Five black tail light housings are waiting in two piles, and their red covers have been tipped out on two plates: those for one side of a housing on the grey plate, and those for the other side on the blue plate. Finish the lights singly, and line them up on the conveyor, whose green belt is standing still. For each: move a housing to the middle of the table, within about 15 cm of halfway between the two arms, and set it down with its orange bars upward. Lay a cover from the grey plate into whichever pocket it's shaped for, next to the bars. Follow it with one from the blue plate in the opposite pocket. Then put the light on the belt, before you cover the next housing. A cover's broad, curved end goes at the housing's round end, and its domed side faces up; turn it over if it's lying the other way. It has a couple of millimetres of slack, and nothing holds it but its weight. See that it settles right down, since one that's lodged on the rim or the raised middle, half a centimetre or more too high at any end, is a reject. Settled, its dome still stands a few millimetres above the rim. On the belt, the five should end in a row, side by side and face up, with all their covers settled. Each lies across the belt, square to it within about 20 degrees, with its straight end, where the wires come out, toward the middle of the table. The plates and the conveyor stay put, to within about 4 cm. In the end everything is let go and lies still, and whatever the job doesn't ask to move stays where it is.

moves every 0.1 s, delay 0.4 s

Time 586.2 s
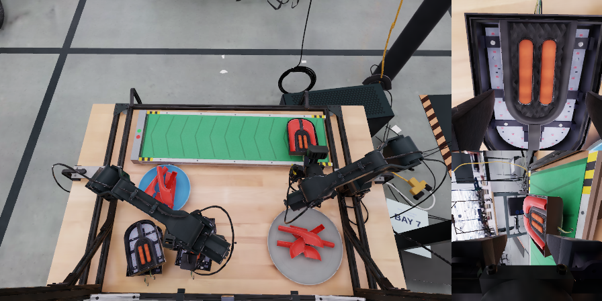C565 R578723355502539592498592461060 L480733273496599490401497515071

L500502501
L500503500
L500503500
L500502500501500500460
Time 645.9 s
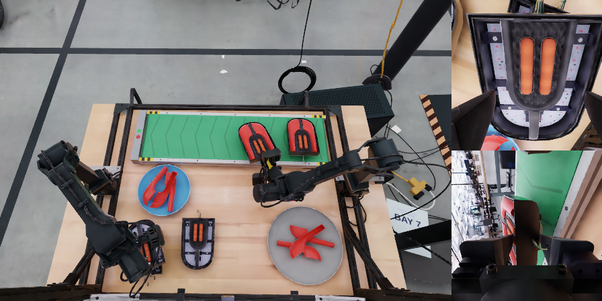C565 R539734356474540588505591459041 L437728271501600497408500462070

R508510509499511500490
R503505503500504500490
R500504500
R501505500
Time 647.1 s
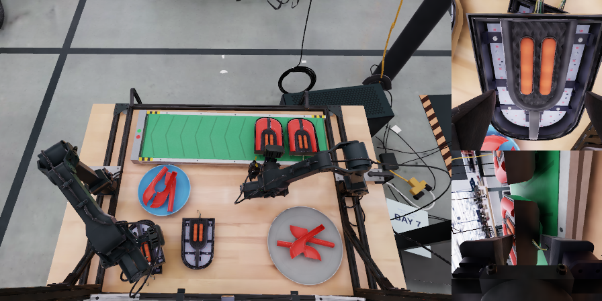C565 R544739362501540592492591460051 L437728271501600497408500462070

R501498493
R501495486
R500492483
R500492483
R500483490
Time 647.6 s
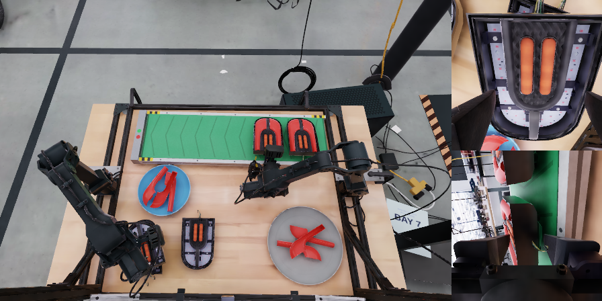C565 R545739362501540592492591460051 L437728271501600497408500462070

R501474497
R501468501499500500509
R501469500499500500509
R501481499500500500506
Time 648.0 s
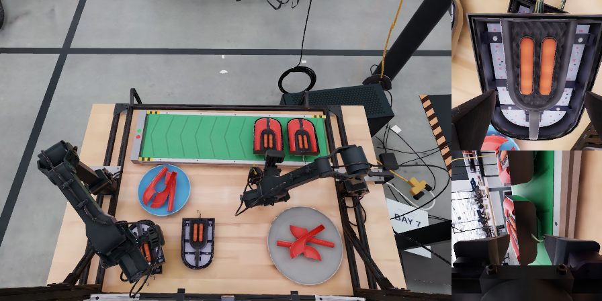C565 R544735355501540592491591460051 L437728271501600497408500462070

R500494500
hold
hold
hold
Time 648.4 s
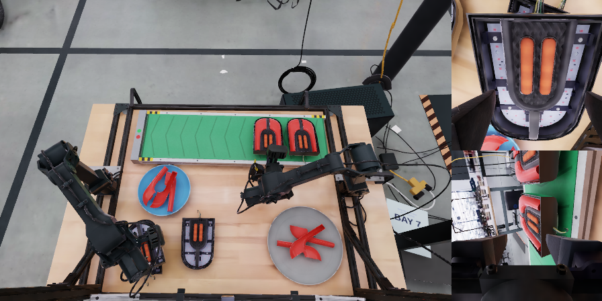C565 R545724356501540591493591460060 L437728271501600497408500462070

hold
hold
R501501498499499500500
R503503492496499500500
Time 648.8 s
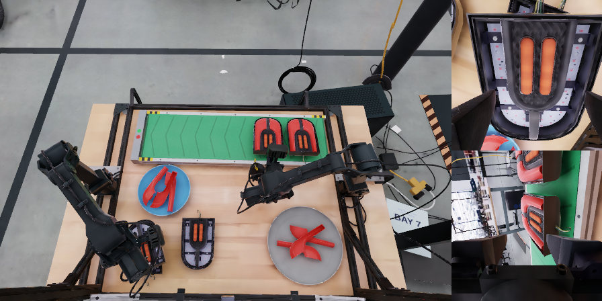C565 R544724355501540591492591460060 L437728271501600497408500462070

R506508485491498499500
R509511477487497497500
R511514470483496497500
R514516463479494496500
R517516456477493495500
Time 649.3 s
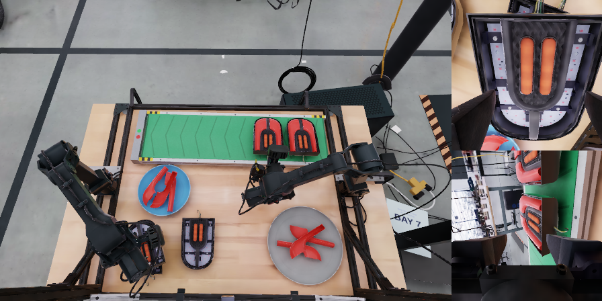C565 R546725353500545589492589455060 L437728271501600497408500462070

R520516451475491494500
R523515447474489494500
R526514445473488493500
R528511444472487492500
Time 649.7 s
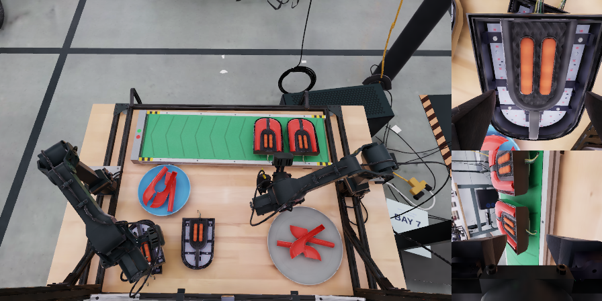C565 R551730339497568574502574432060 L437728271501600497408500462070

R531507445473486491500
R533504448474485491500
R534501452476485492500
R533499458479486492500
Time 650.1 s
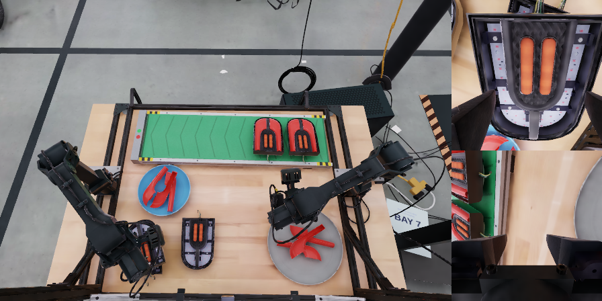C565 R561736317497590544518544412060 L437728271501600497408500462070

R530497465481488493500
R526497472485490494500
R520497480489492496500
R512498489493495497500
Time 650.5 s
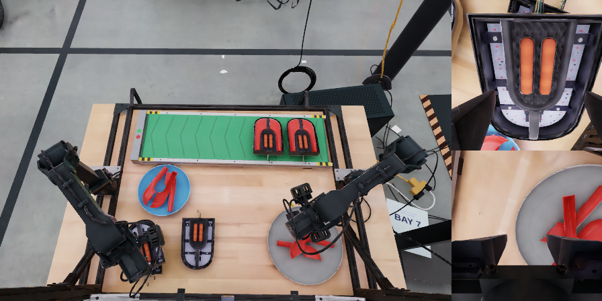C565 R574736298503599511539509409060 L437728271501600497408500462070

R505499496497498499500
hold
hold
hold
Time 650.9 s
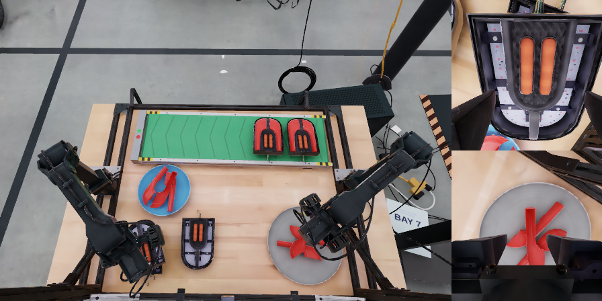C565 R582735290509600495549492413060 L437728271501600497408500462070

hold
hold
hold
L500506500499500500500
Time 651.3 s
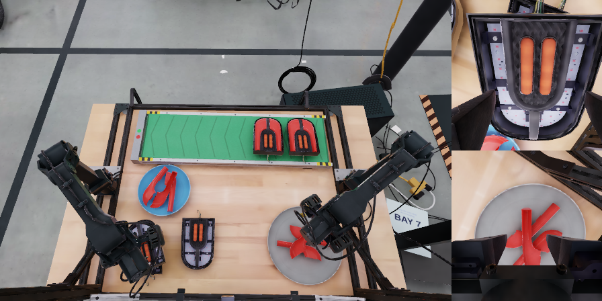C565 R583735289509599495550491414060 L437728271501600497408500462070

L500512500
L500516501498500500500
L499514500
L500510499
L500508500
L500509500
L499510500
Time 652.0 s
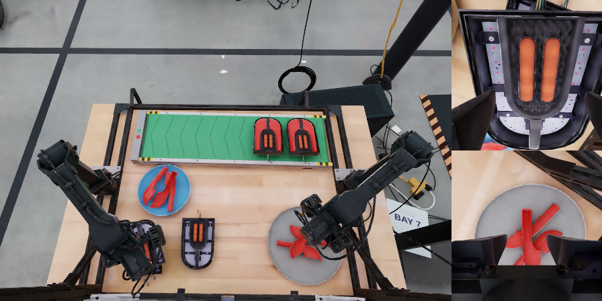C565 R583735289509599495550491414060 L438733272501600495408499462070

L499507500
L500505500
L500503500
L500503500
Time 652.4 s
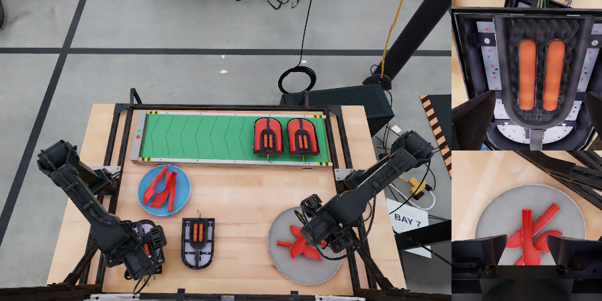C565 R583735289509599495550491414060 L438736271501600495408499462070

L499503500500500501460
L500501500500500500460
L500501500500500500460
L499501500500500500460
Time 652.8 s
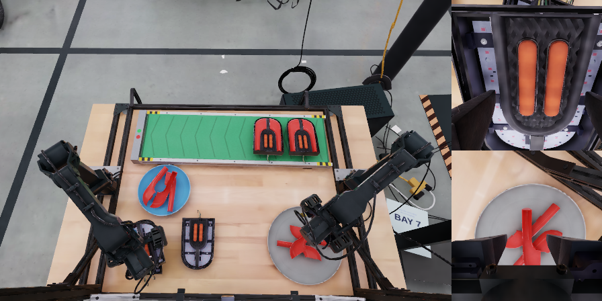C565 R583735289509599495550491414060 L437737271501600495408499462070

L499501500500500500460
L499498500
L500494500
L500493500
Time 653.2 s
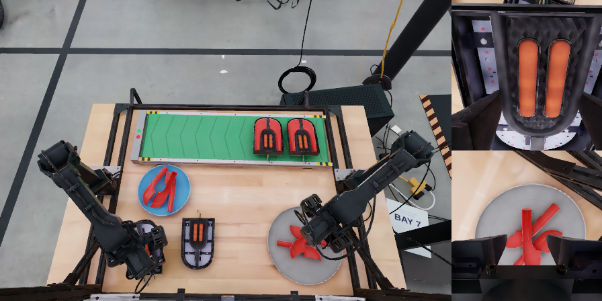C565 R583735289509599495550491414060 L438737272501600495408499462058

L500492500
L500476499499500499490
L500461500498500498490
L500453500496500497490
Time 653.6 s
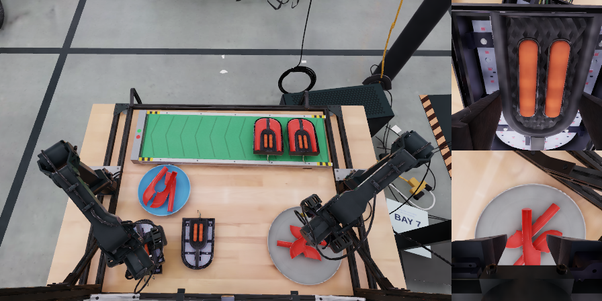C565 R583735289509599495550491414060 L437736272501600495408499462058

L500454501496500497490
L500454500496500497490
L500454500497500497490
L500472501
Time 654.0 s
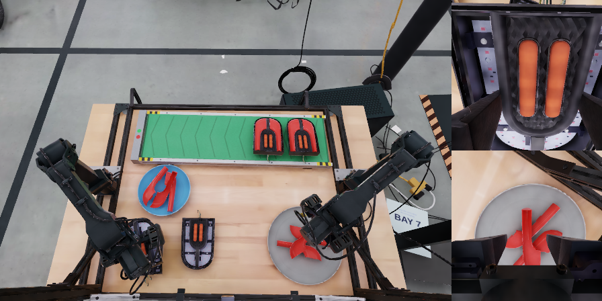C565 R583735289509599495550491414060 L437724271502600493408500462058

L500490500
hold
hold
hold
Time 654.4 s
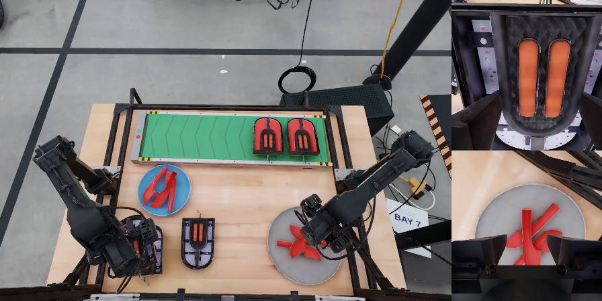C565 R583735289509599495550491414060 L437708271506599488408501462058

hold
L506501501500498500490
L521503503500491501490
L543507506501483501490
L563513513502475502490
L577519524502469503490
L586526540501464503490
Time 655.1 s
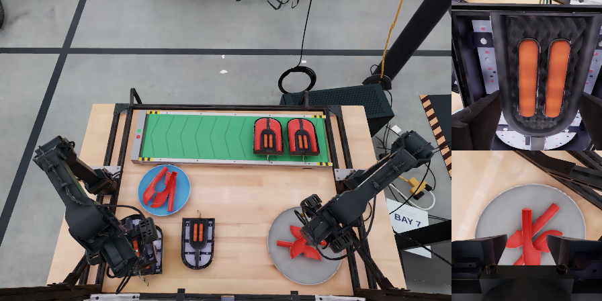C565 R583735289509599495550491414060 L441708271506599489409501458058

L588532556501462503490
L583538569501462504490
L573540579501464504490
L558541582501467504490
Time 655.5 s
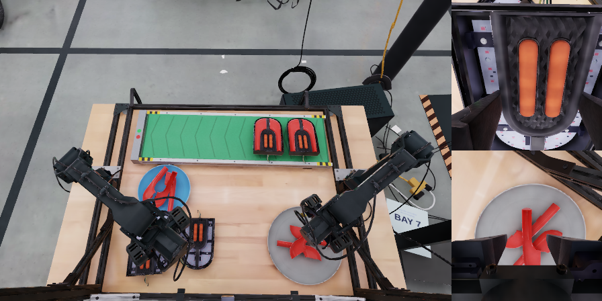C565 R583735289509599495550491414060 L469716281506600494434499425058

L542538576501472503490
L527530560501478502490
L515518537500487501490
L506506515500495500490
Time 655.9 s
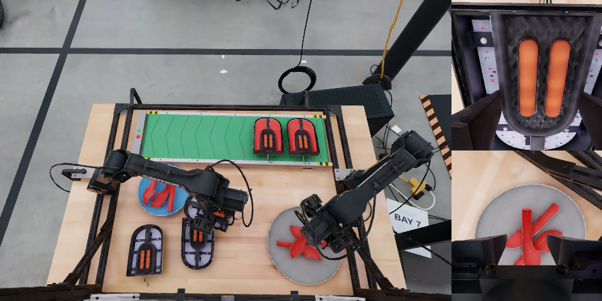C565 R583735289509599495550491414060 L499733311502600498479499402058

L502501502
hold
hold
hold
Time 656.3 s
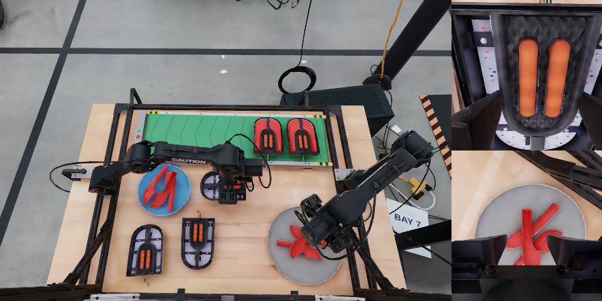C565 R583735289509599495550491414060 L506742328500600500500500400058

hold
L500506500
L500511500
L500515500499500501490
L500514500
L500509500
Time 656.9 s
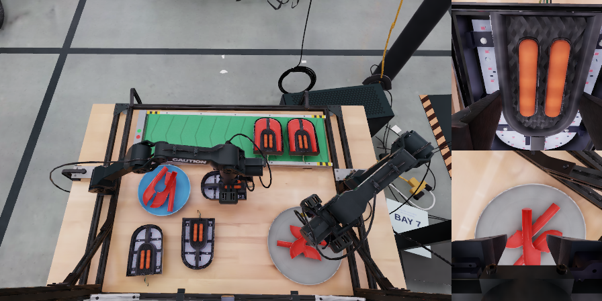C565 R583735289509599495550491414060 L506742328500600500500500400058

L499506500
L500503500
L500504500
L500504499
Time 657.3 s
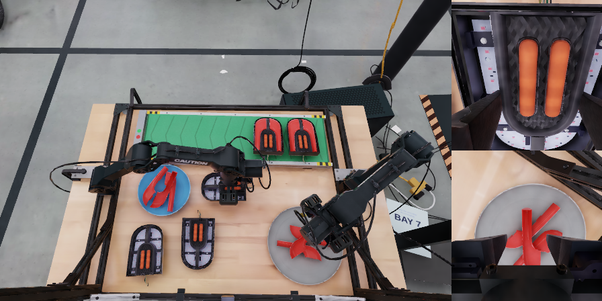C565 R583735289509599495550491414060 L506747328500600499500499400058

L500503500500500501514
L500502500500500501513
L500500500500500500511
hold
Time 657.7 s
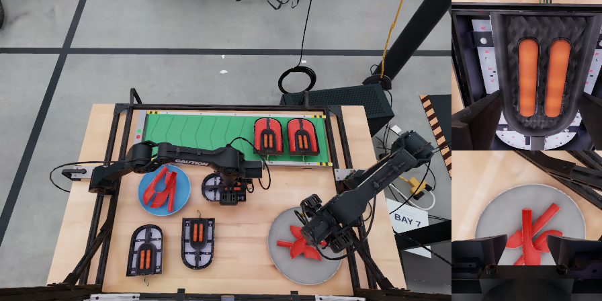C565 R583735289509599495550491414060 L506749328500600499500499400058

hold
hold
hold
L499495500
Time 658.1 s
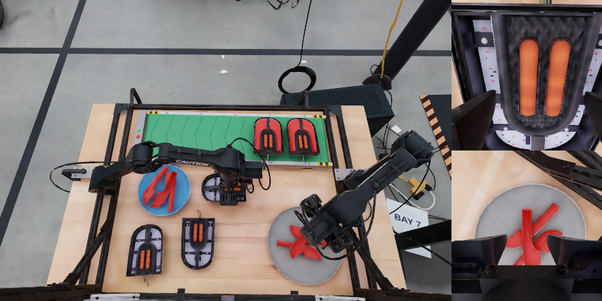C565 R583735289509599495550491414060 L506749328499600499500499400069

L499489500
L500485500
L500485500
L499480500500500500510
L499474500501500500510
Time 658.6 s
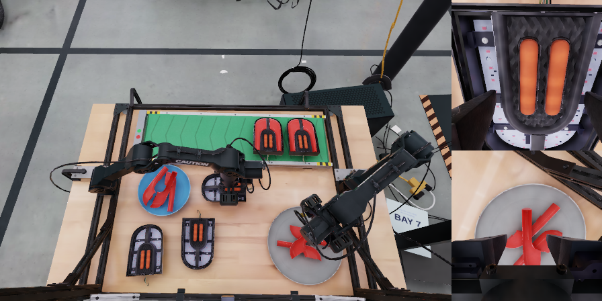C565 R583735289509599495550491414060 L506747328499600499500499400069

L500482500500500500506
L501494499
L501502500
hold
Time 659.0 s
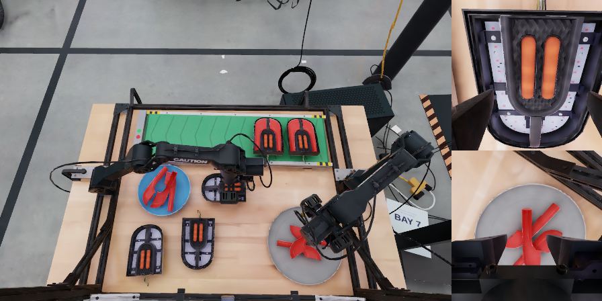C565 R583735289509599495550491414060 L507739328500600499500499400078

hold
L500498500
L500495500500500498500
L499491499500500496500
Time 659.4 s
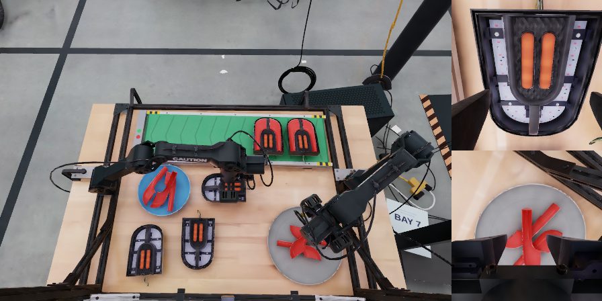C565 R583735289509599495550491414060 L506738328499600499500499400079

L498487499500500494500
L496483500499500493500
L494480500499500491500
L493477500499500489500
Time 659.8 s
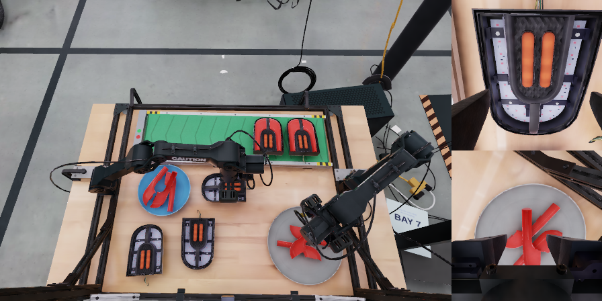C565 R583735289509599495550491414060 L506736328501600499500499400079

L491475500499500488500
L487474500499500487500
L484474500499501486500
L481475499499501485500
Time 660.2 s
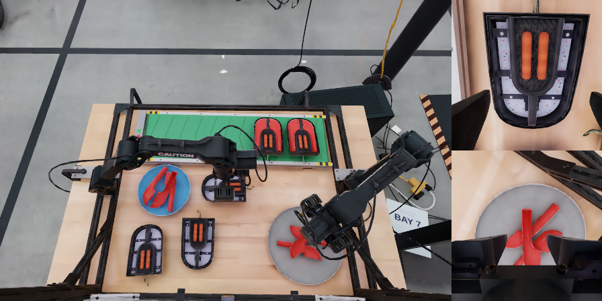C565 R583735289509599495550491414060 L504728328513599498500498400079

L479476499499501484500
L476478499499500484500
L474481499499500484500
L472484499499501484500
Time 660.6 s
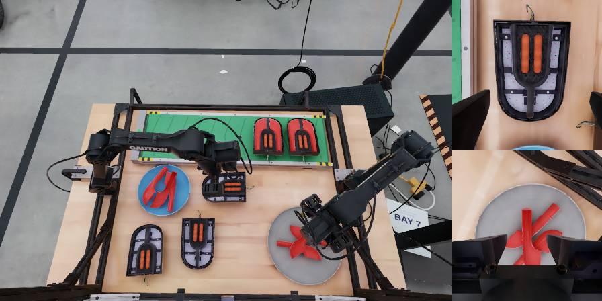C565 R583735289509599495550491414060 L498717328532595496499496400079

L471487498500501483500
L471491499500501483500
L472495499500501483500
L472498499500501484500
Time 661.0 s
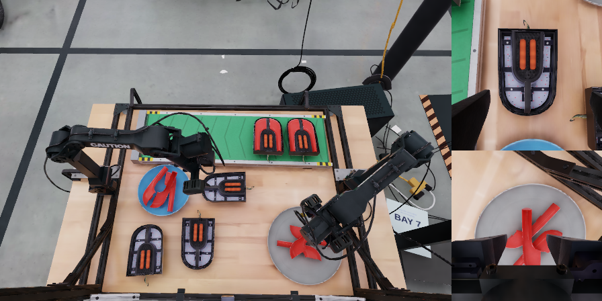C565 R583735289509599495550491414060 L488709327553585495498495400079

L473502498500501484500
L475504499500501484500
L477506499500501485500
L479508498500501487500
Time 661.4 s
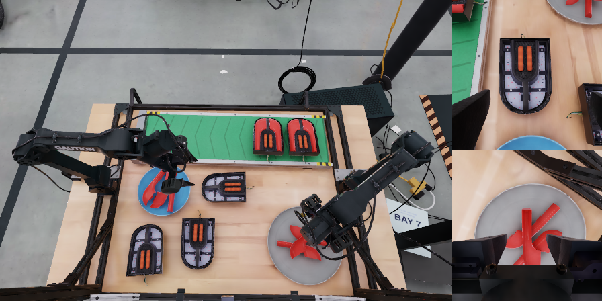C565 R583735289509599495550491414060 L477706327571570494495496400079

L482509499500501488500
L485510499500501489500
L488509499501501490500
L490509499501501492500
